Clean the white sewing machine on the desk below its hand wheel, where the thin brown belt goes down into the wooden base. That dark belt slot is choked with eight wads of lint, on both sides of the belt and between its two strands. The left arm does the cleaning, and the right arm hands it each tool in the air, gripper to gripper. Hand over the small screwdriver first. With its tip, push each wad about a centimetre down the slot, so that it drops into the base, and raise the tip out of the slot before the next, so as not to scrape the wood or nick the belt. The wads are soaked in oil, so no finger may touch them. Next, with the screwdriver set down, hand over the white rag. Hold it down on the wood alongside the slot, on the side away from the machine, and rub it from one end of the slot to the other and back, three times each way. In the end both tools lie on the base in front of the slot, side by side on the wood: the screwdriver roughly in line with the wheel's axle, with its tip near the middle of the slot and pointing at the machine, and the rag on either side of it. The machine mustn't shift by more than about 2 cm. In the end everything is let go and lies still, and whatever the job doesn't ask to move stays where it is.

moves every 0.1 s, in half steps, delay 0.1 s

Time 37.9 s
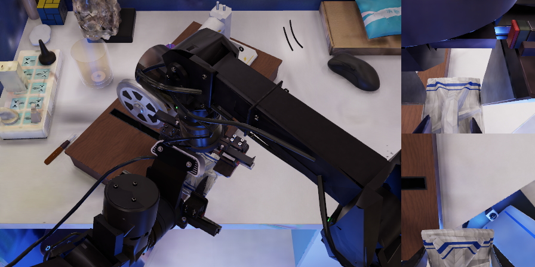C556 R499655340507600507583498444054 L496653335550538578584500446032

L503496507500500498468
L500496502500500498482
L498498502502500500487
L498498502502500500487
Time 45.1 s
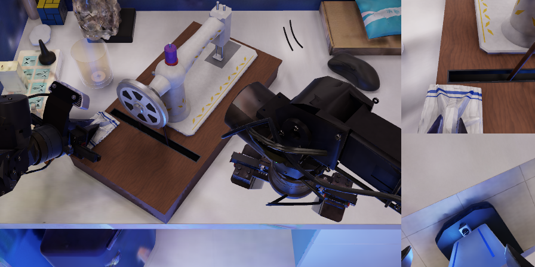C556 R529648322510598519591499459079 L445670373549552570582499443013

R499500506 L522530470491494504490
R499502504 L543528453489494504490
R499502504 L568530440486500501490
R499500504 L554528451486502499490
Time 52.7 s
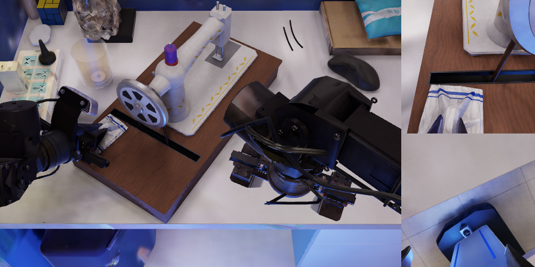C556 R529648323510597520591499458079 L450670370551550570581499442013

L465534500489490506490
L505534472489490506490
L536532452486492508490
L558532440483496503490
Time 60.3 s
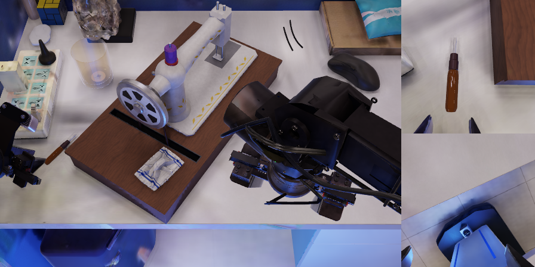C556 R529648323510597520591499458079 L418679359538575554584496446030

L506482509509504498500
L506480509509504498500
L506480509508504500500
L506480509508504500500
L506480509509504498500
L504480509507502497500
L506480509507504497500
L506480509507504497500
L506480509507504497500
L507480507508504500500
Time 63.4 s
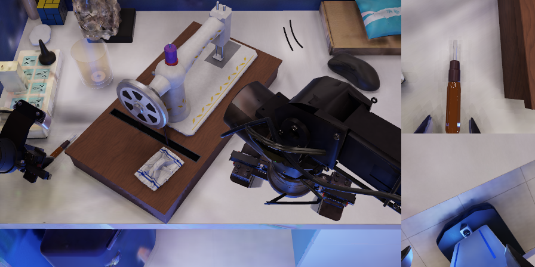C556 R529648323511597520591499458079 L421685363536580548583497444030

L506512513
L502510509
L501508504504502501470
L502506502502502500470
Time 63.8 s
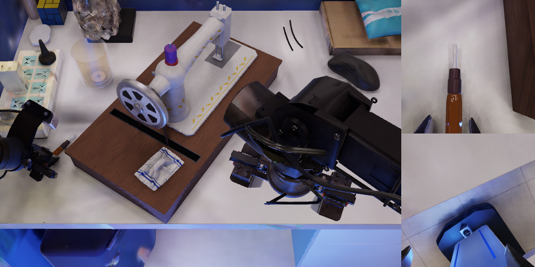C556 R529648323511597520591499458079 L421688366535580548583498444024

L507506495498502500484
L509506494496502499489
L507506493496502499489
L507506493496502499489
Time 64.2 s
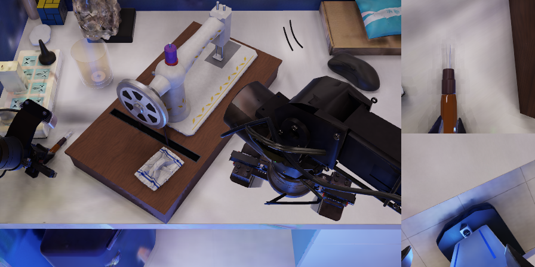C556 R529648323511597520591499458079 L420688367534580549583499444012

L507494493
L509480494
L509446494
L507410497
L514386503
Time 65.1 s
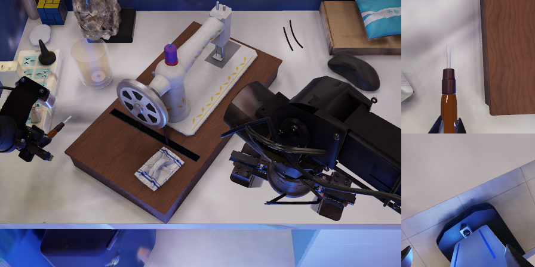C556 R529648323511597520591499458079 L426671363534583545582498443012

L620480470507498497490
L619480473509496498490
L617478475511496496490
L597480482511494496490
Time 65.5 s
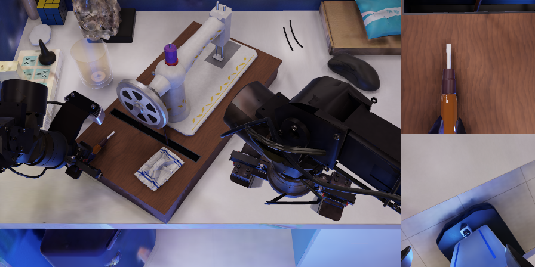C556 R529648323511597520591499458079 L448672355533584543581498442012

L579482488511494496490
L550494503509496496490
L530504514509498496490
L513504519509498496490
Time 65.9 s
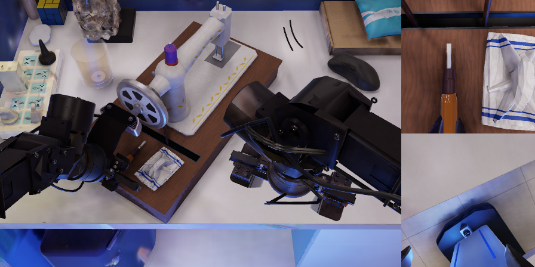C556 R529648323511597520591499458079 L461673351532583545582499443012

L506504513507498497490
L505502505
L504502503
hold
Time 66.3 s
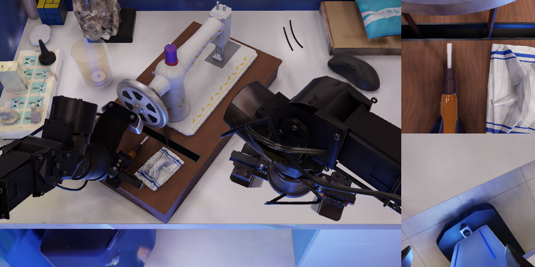C556 R529648323511597520591499458079 L462674353533581549583500444012

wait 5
L504502499500500500516
L504502499500500500516
L502502498500500500513
hold
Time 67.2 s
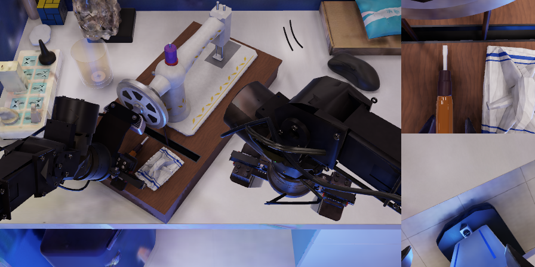C556 R529648323511597520591499458079 L463674353534581548582500443025

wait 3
L496494497
L493486493
L485468481
L477450469
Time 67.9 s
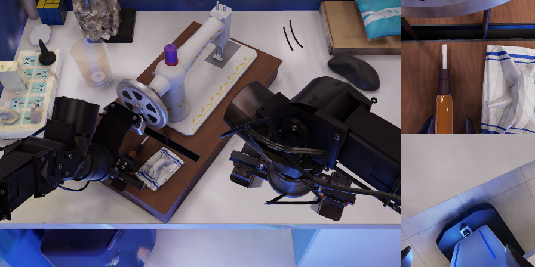C556 R529648323511597520591499458079 L462674352533581548583500444026

L473438460
L472436456505502497500
L476448457505502497500
L482456464505504495500
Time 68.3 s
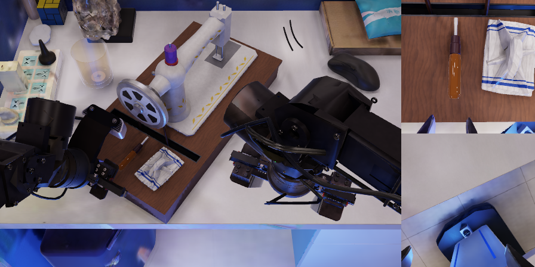C556 R529648323511597520591499458079 L456666344531583547584500446026

L492466478505504495500
L496472487505504497500
L501478494505504497500
L504480499505504497500
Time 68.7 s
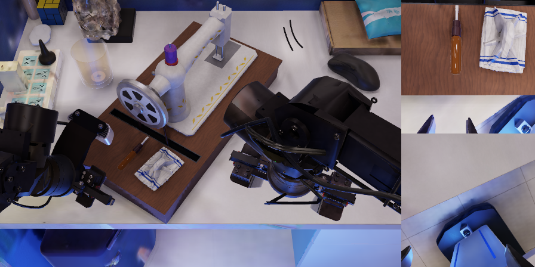C556 R529648323511597520591499458079 L453663340531583547584499445026

L507482503507502497500
L507482503507502495500
L507480505507502495500
L507478507507502495500
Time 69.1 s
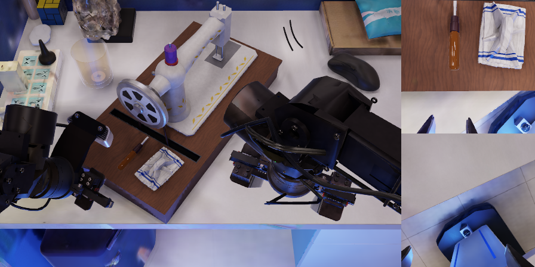C556 R529648323511597520591499458079 L452663339531583546584499445026

L509478508507502495500
L509478508507502495500
L509478508507502495500
L509478508507502495500
L509478508507502495500
L507482505507502497500
L505488505
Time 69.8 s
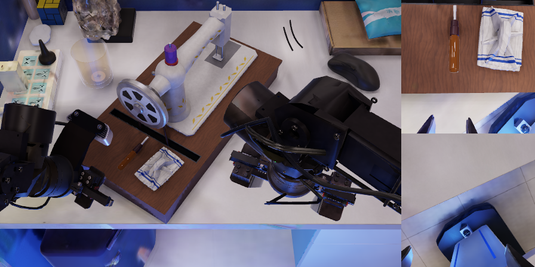C556 R529648323511597520591499458079 L453662339532582547583499445026

L502492502
L502494502
L502496502
L502496502
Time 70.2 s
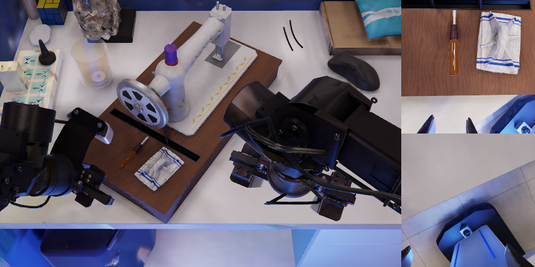C556 R529648323511597520591499458079 L453661340533582548583499444026

L502496502
L500496502
L502496500
L502496500
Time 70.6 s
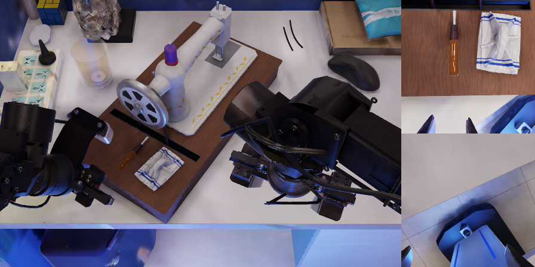C556 R529648323511597520591499458079 L453661340533582548583499444026

L500496502
hold
hold
hold
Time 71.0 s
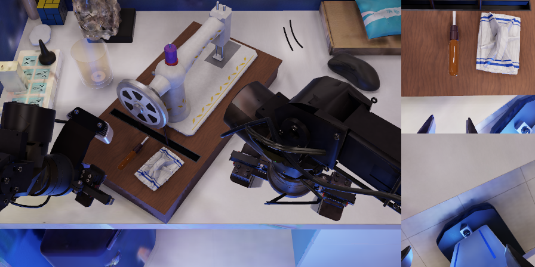C556 R529648323511597520591499458079 L453661340533581548583499444026

hold
hold
hold
hold
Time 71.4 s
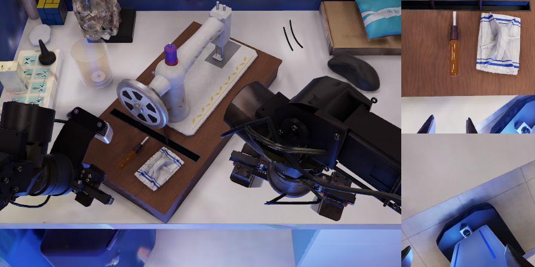C556 R529648323511597520591499458079 L453661340533581548583499444026

done
